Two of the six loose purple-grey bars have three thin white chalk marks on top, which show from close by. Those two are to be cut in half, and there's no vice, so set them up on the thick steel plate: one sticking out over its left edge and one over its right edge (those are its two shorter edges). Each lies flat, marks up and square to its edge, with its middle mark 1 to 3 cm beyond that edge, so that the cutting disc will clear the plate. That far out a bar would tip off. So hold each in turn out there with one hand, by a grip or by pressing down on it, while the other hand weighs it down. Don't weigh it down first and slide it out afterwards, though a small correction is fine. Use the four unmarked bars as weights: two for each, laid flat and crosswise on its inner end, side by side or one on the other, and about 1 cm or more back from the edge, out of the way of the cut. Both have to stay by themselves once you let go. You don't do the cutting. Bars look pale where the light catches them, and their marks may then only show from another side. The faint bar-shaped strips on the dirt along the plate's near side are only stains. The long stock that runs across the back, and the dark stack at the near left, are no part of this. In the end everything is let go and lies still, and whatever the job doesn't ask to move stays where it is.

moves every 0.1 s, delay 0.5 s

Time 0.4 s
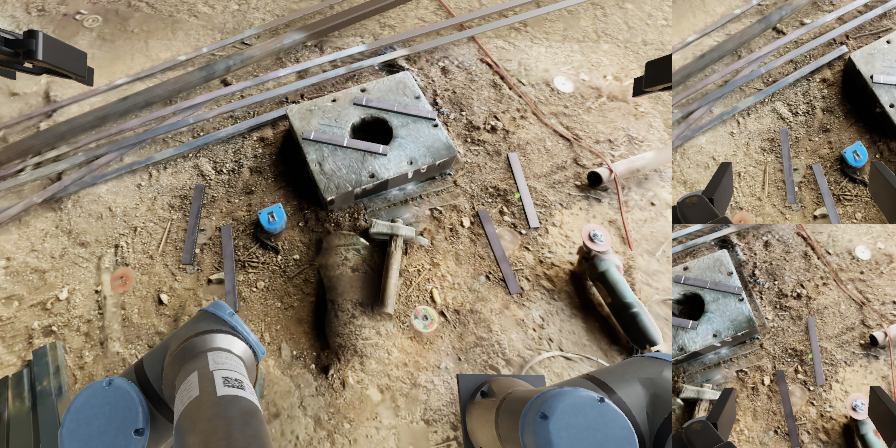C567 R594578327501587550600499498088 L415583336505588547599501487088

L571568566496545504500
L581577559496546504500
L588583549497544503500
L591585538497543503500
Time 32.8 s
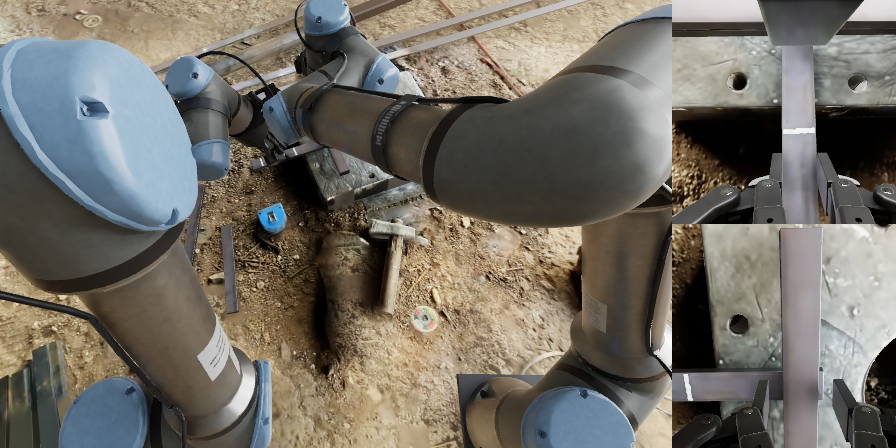C567 R494680387500600499593501536046 L468683375539591516537500407025

R506490502502495501500
hold
hold
hold
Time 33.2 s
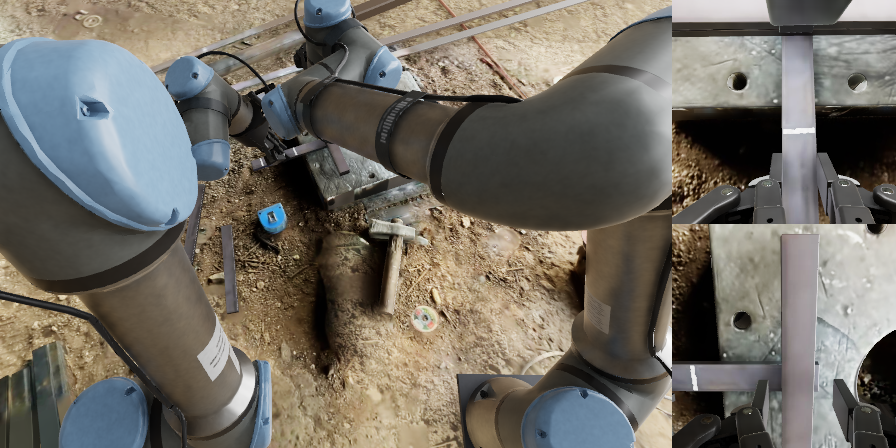C567 R496675387499600501591501541046 L468683375539591516537500407025

hold
hold
hold
hold
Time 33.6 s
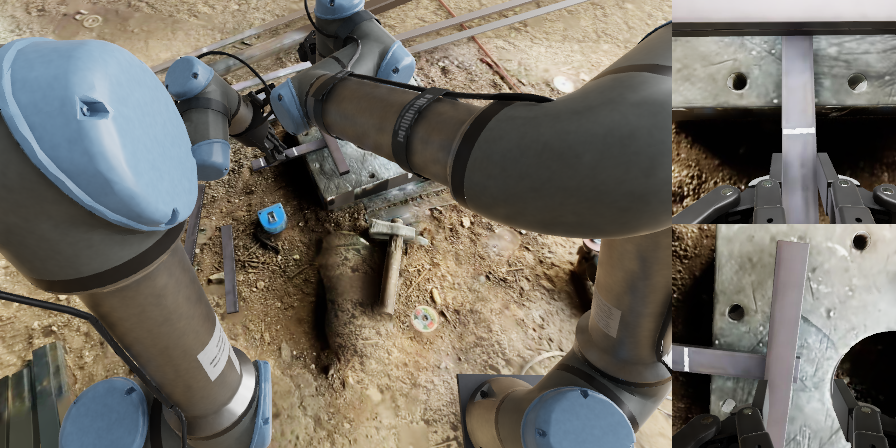C567 R498671388498600503588500547046 L468683375539591516537500407025

L500500500500500500521
L500500500500500500521
L500500500500500500521
L500499500500500500514
L500493500
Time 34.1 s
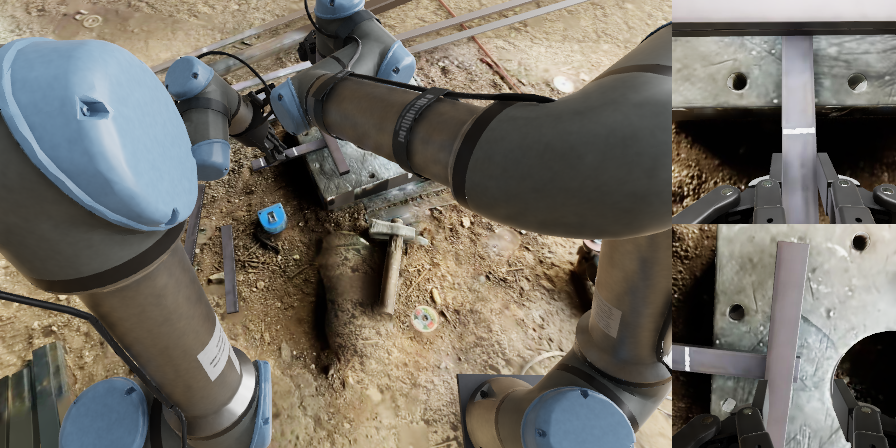C567 R498671388498600503588500547046 L468683375539591516537500407025

L500486500
L491474497500492501500
L482467494499485502500
L484476494499487502500
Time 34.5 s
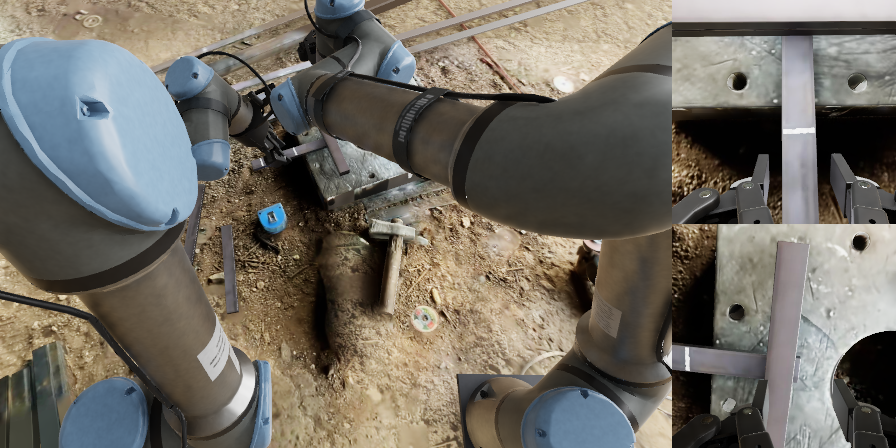C567 R498671388498600503588500547046 L468683375539591516537500407044

L493489498500495501500
hold
hold
hold
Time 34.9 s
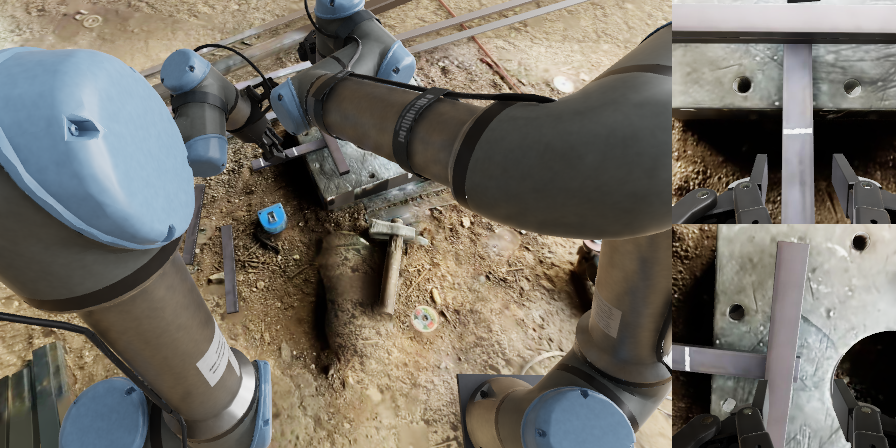C567 R498671388498600503588500547046 L467678374538591517542500409045

hold
R502500501499499500500
R506499504499497500500
R512498507499493501500
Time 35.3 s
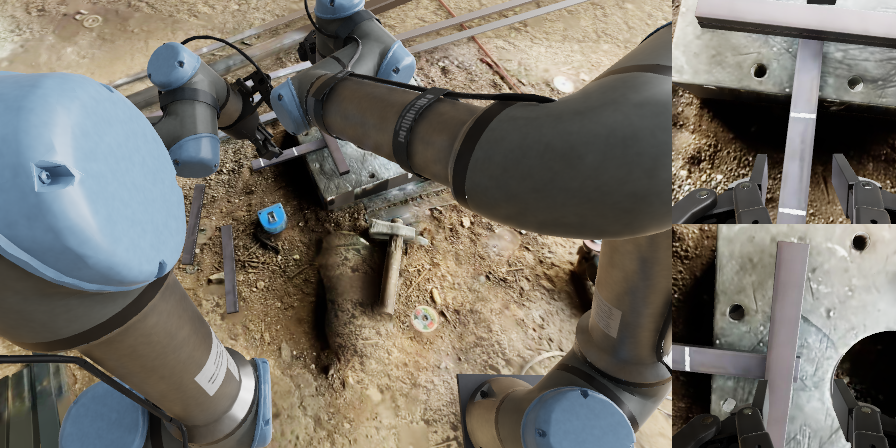C567 R498671388498600503588500547046 L464673374535592520549500413045

R519498510500490503500
R525497513500487504500
R530496516500486505500
R534494517500483505500
R537493519501482506500
R539492518502480506500
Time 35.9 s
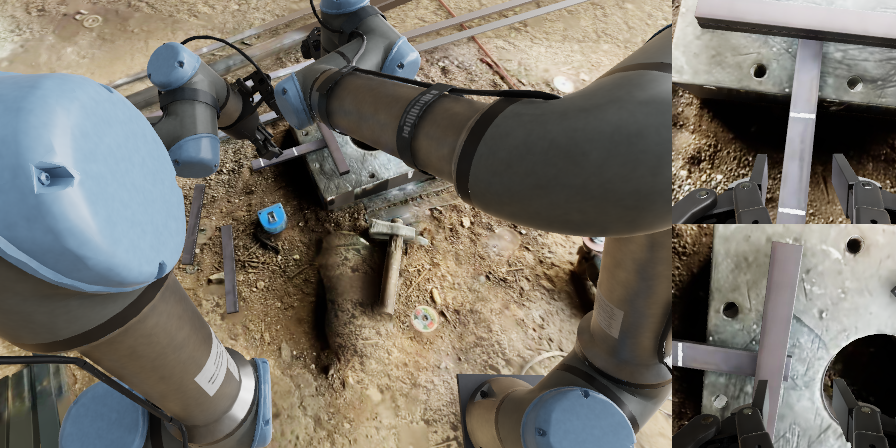C567 R501670390497600503585501552046 L464673373535592520549500413045

R541491519504480507500
R542490518505480507500
R543490517505481506500
R542491514505481505500
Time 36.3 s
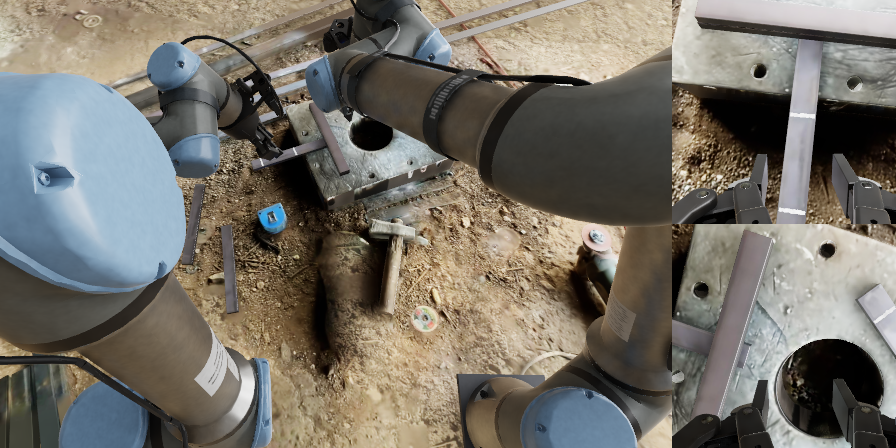C567 R512669395490600501574506567046 L464673373535592520549500413045

R539491513506482505500
R536491511506484505500
R531492510505486504500
R527494507505489503500
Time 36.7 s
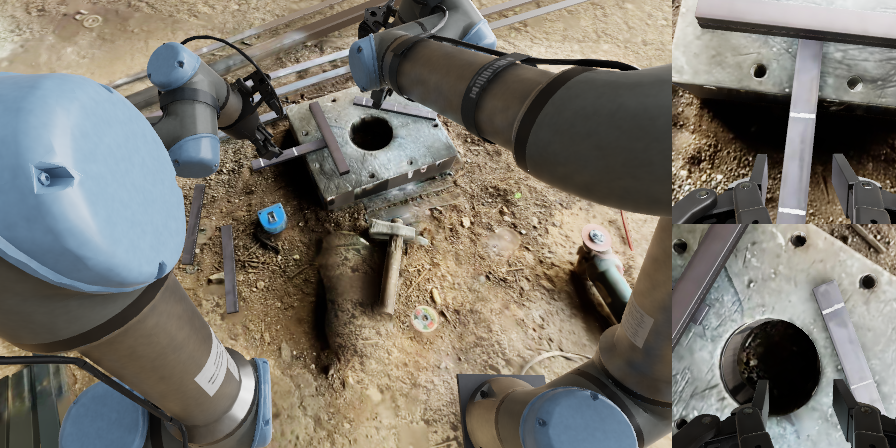C567 R527665402482598503554508584046 L464673373535592520549500413045

R520495506504491503500
R513497503503495502500
R505498502
hold
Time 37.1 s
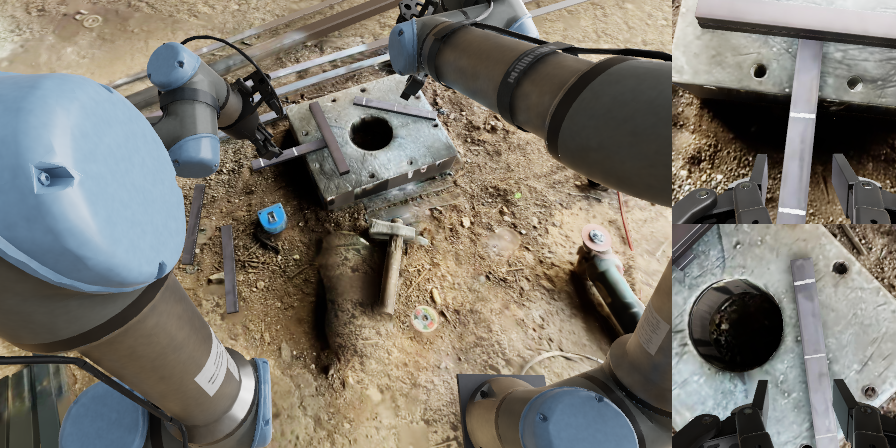C567 R541662406475597505533504594046 L464673373535592520549500413045

hold
hold
hold
R498506501500500502500
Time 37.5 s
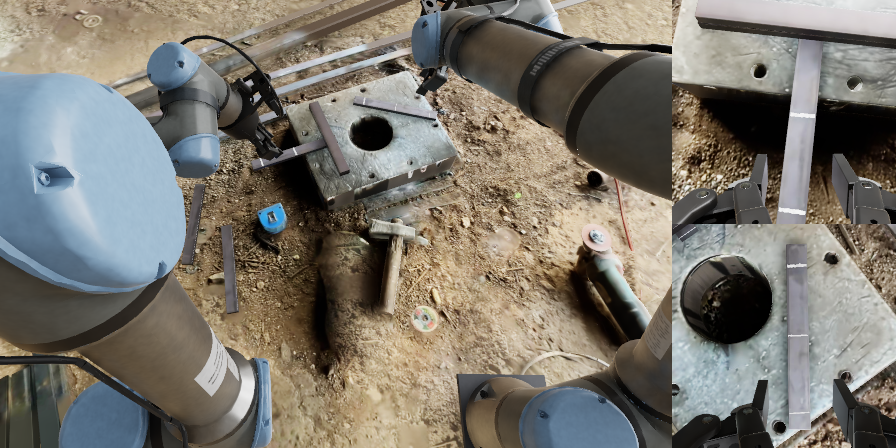C567 R548661408472596507524500597046 L464673373535592520549500413045

R493521505501500506500
R487539507502500512500
R485549507503500515500
R486545503503500515500
R491532501502500511500
R496516499501500505500
R499506499
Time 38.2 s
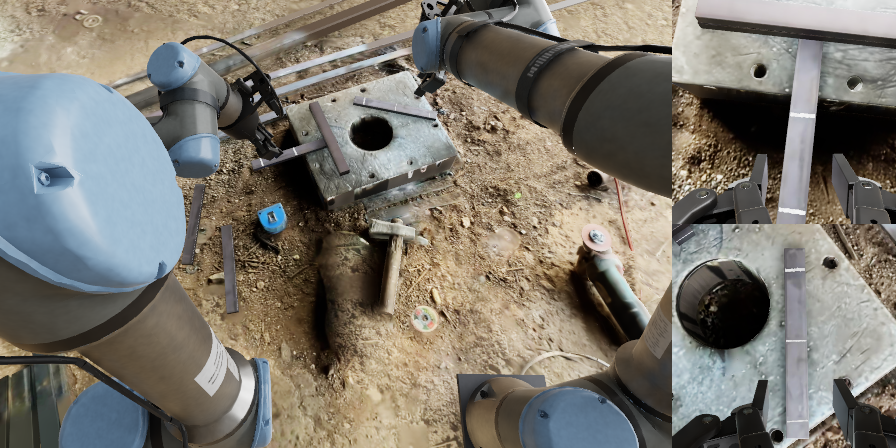C567 R546664409467594508524500597046 L464673373535592520549500413045

R500502499
hold
hold
hold
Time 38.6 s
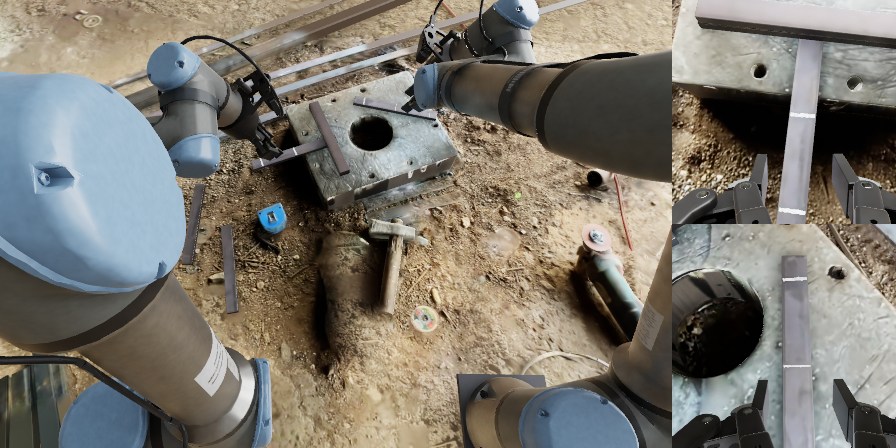C567 R542678411452587511523500597046 L464673373535592520549500413045

R500505500500500500492
R500509500500500500492
R500511500500500500492
R500510499
R500507499
R500506499
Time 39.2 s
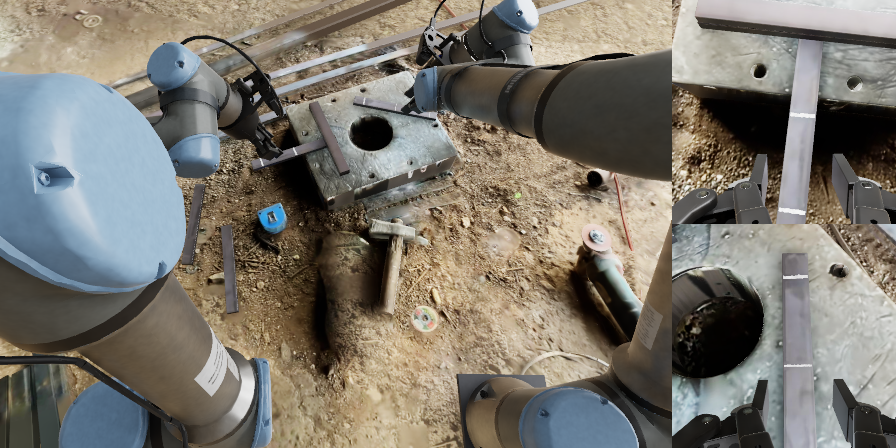C567 R542679411452587511524500597046 L464673373535592520549500413045

R500504500499500500462
R500503500499500500462
R500502500500500500464
R500501500500500500476
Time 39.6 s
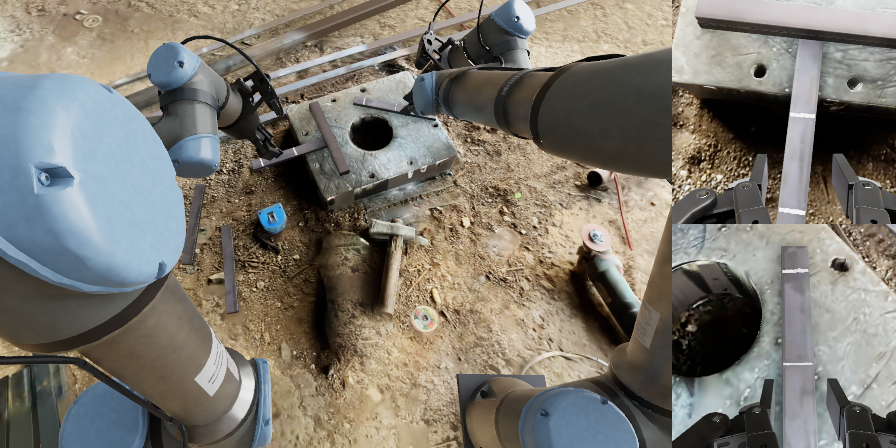C567 R542682411452587512524500597038 L464673373535592520549500413045

R500501500500500500476
R500501499500500500476
hold
hold
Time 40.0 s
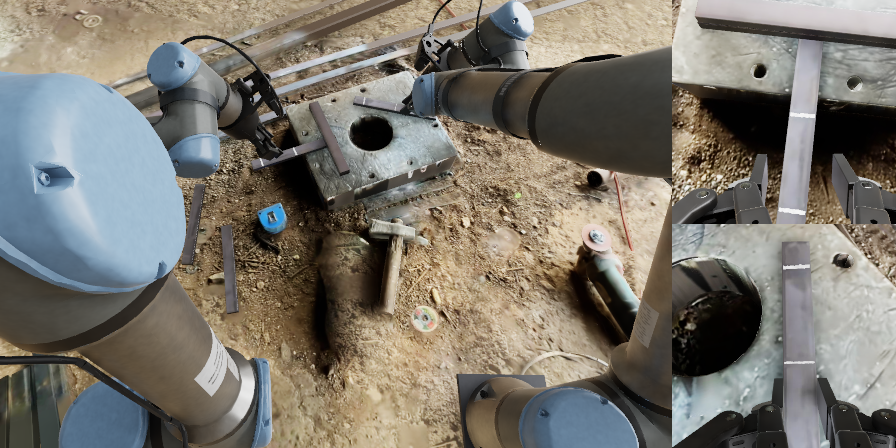C567 R542683411452587511524501597025 L464673373535592520549500413045

hold
hold
R500494500
R500487500
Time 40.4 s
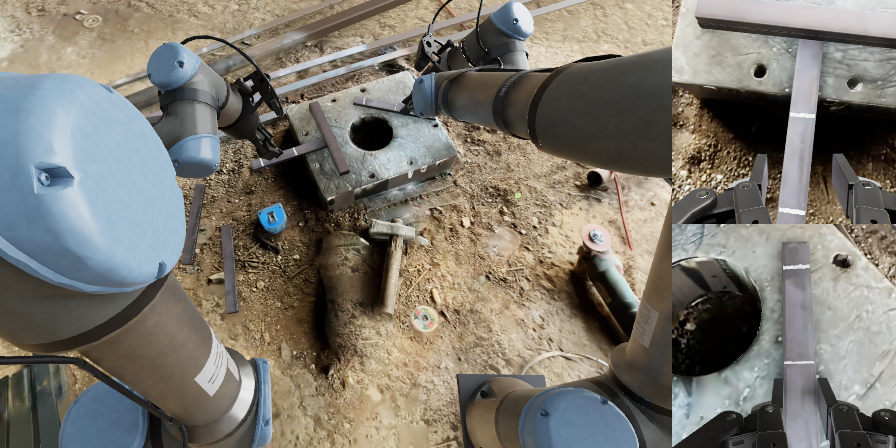C567 R542683411452587512524500597025 L464673373535592520549500413045

R505478500499492500490
R510473501500484500490
R517471502500479501490
R519471502501479501490
R513481502501487501490
R505491501501494500490
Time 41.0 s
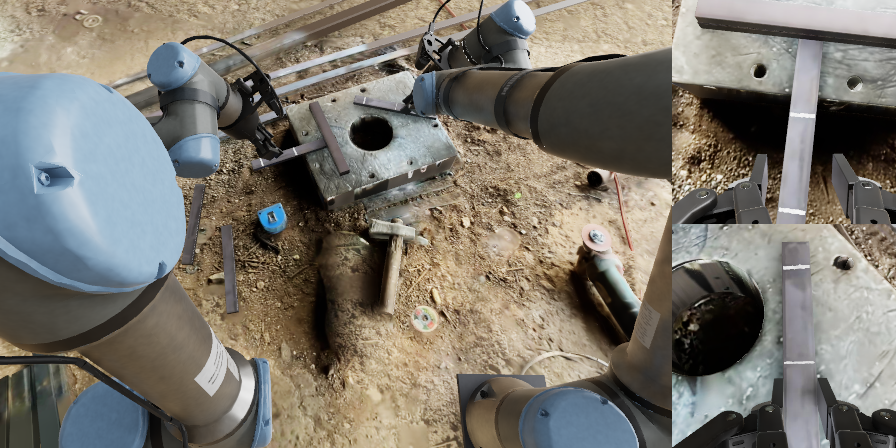C567 R542681410452587510523501597025 L464673373535592520549500413045

R500498500
R499498501
R499497501
R499498501
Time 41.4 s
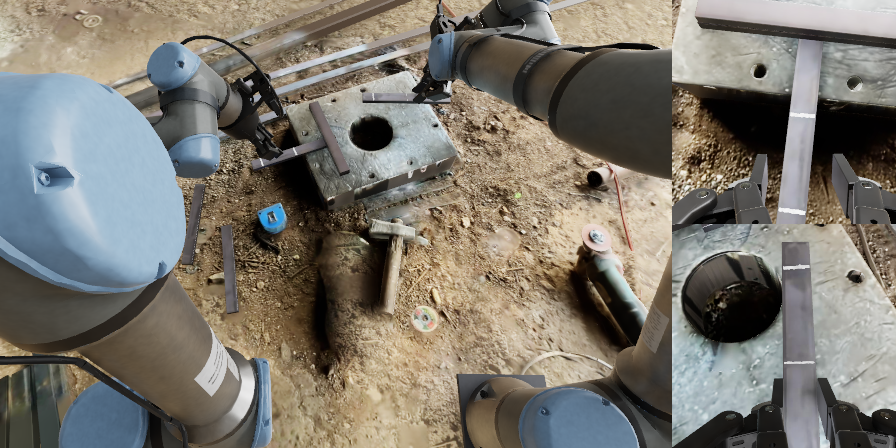C567 R548672411450587499499501600025 L464673373535592520549500413045

hold
R500498500
R503499501500499500490
R512503503500495499490
R524509505500491499490
R534515506500486499490
R540517505500484499490
R542516504500483500490
R540515501500485501490
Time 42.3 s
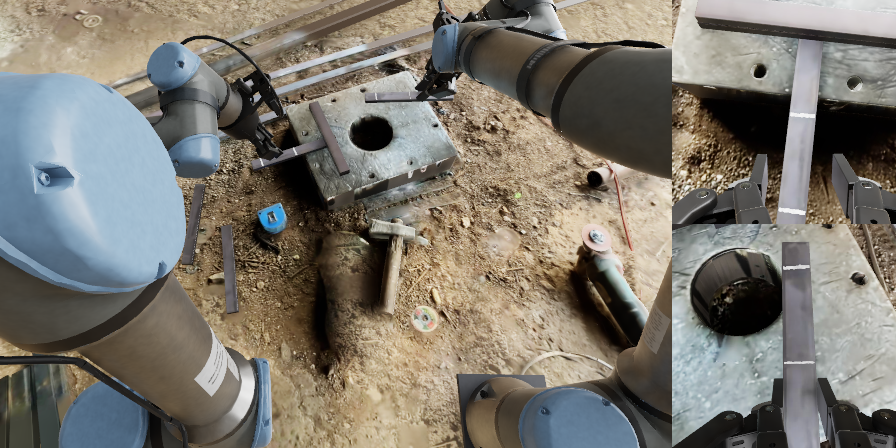C567 R549671411451587497495501600025 L464673373535592520549500413045

R533511500500487502490
R521508499500491501490
R510504499500496500490
R503502500
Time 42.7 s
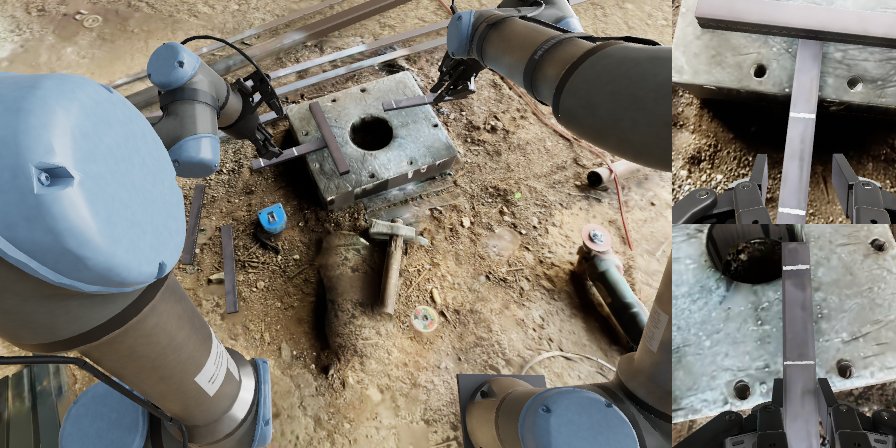C567 R561675412453588489478501598025 L464673373535592520549500413045

R501500500
hold
hold
R500500500
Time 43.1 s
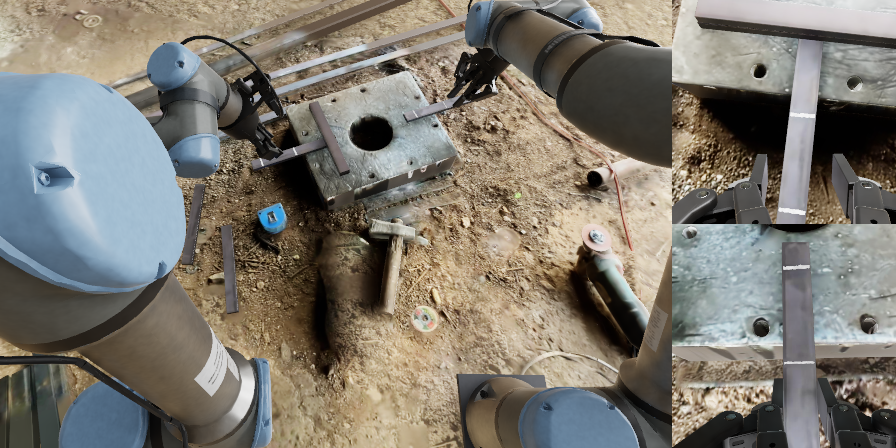C567 R572679412454587482464501593025 L464673373535592520549500413045

R499501500
R499502500
R499503500
R499503499
R499504499
R499504499
R499504499
R499504499
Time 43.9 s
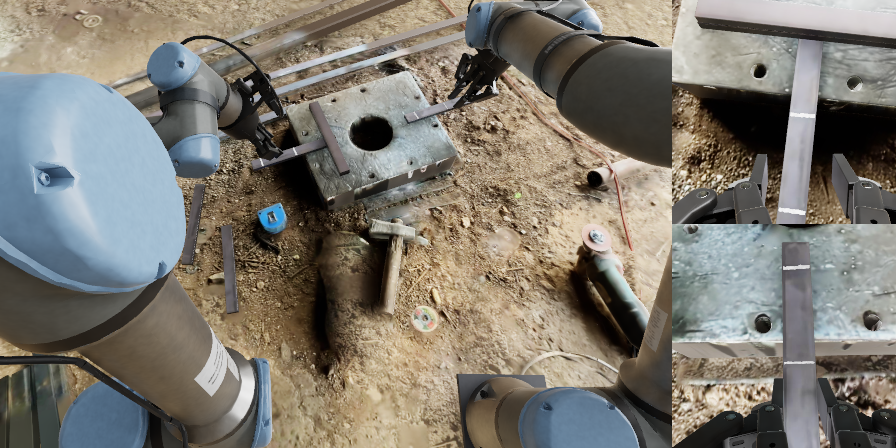C567 R572680412454587482464501593025 L464673373535592520549500413045

R499504499
R499503500
R499504500
R499504500
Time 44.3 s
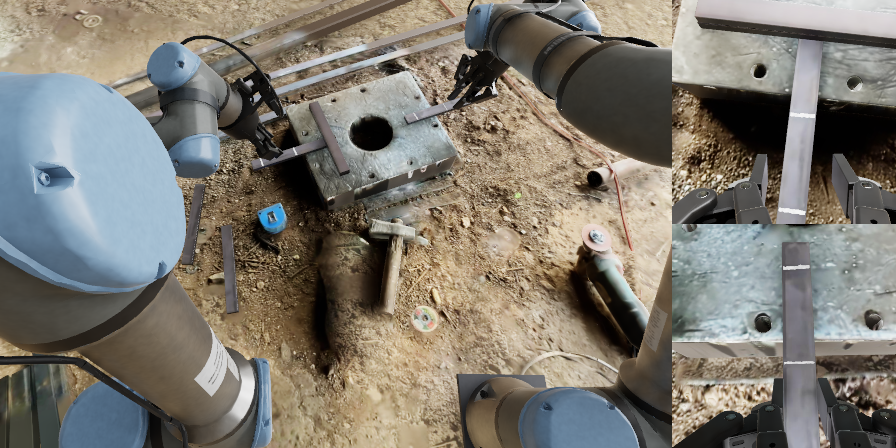C567 R572680412454587482464500593025 L464673373535592520549500413045

R499504500
R499503500
R499504500
R499504499
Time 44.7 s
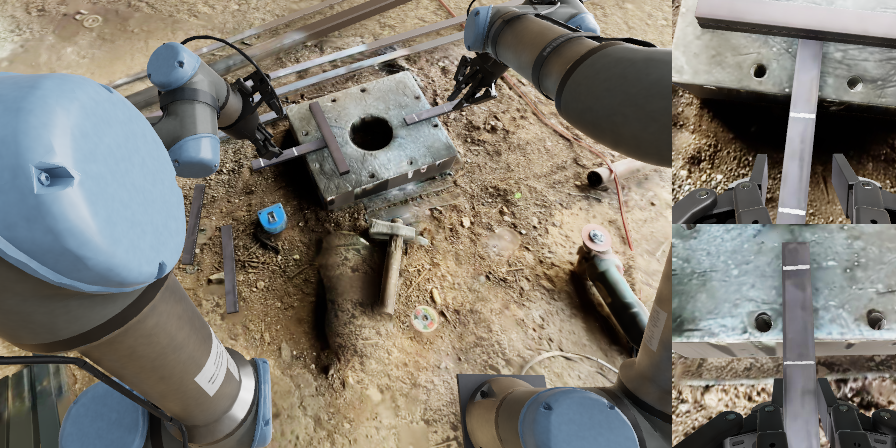C567 R572681412454587482464500593025 L464673373535592520549500413045

R499504499
R500504499
R500504500
R499504500
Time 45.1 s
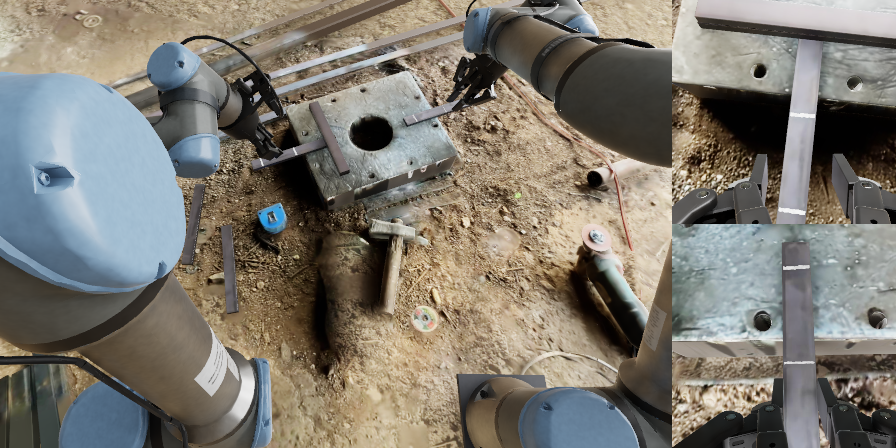C567 R572682412454587482464500593025 L464673373535592520549500413045

R500500500
R500500500
hold
hold
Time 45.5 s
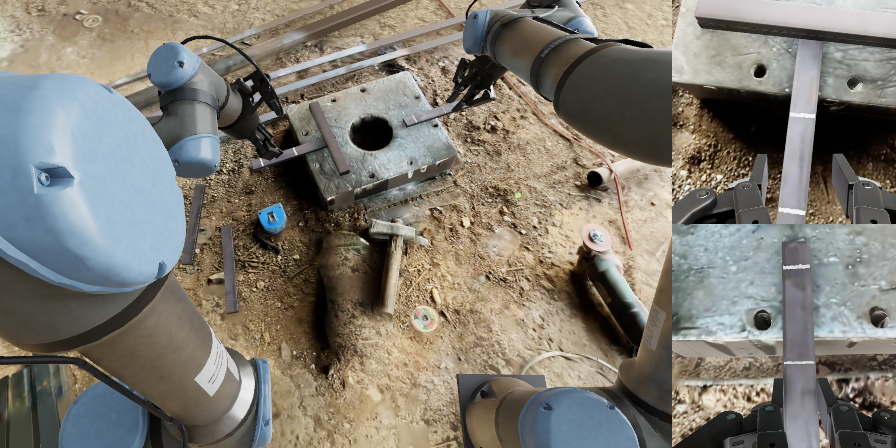C567 R572683412454587482464500593025 L464673373535592520549500413045

hold
L490500496499496501500
L464501484497485502500
L432502465494469504500
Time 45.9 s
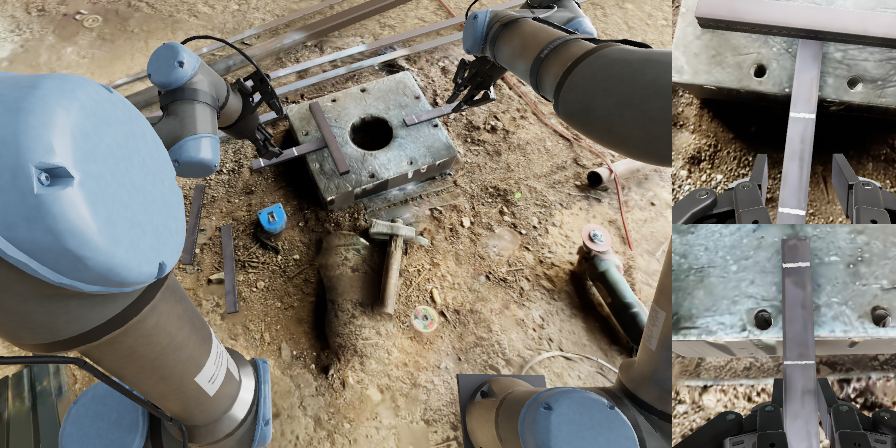C567 R572683412454587482464501593025 L464673373535592520549500413045

L409504445492456505500
L403507428491449505500
L410510418492447505500
L426512418493449504500
L448512429495458504500
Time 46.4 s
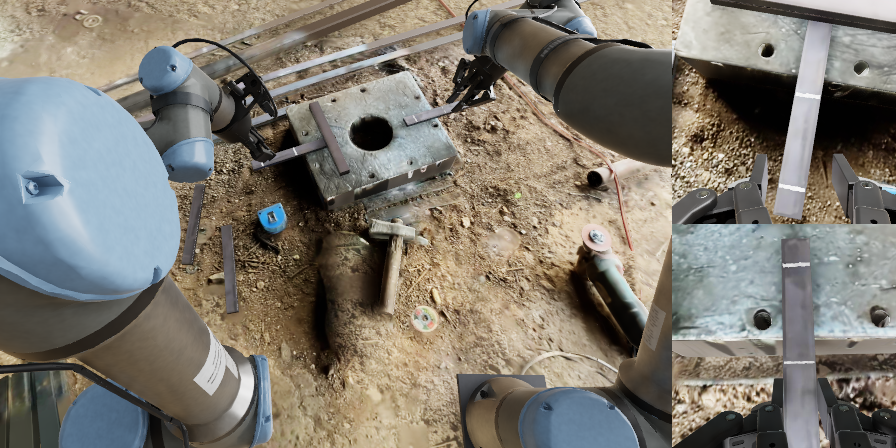C567 R572683412454587482464501593025 L452674368529593522563499422045

L470509453497473502500
L488504479499488501500
L497501495500497500500
hold
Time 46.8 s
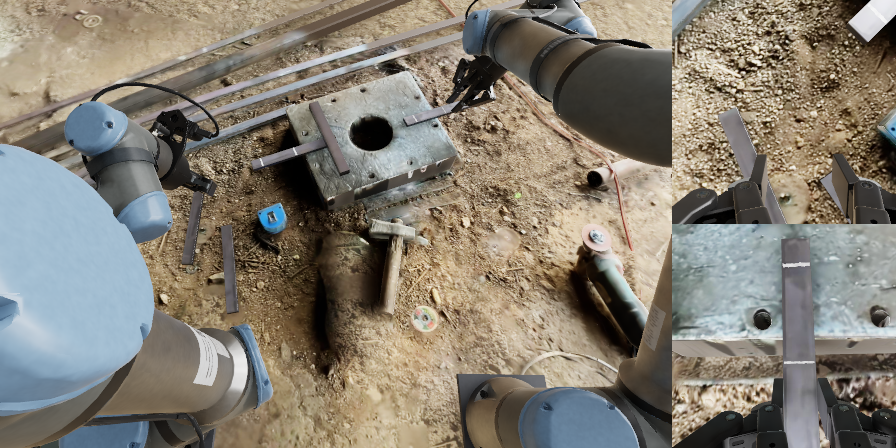C567 R572683412454587482464501593025 L423676344510597524595498469045

hold
hold
hold
L500503502497500499500
